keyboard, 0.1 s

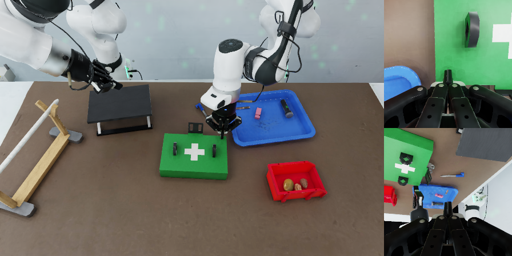R -221 548 567, 61 75 25, -36 -2 93, 0. L 117 768 540, 1 98 -21, -100 3 6, 0. Camera 847, 1 80 60, 100 -1 0

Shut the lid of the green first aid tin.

L> f3
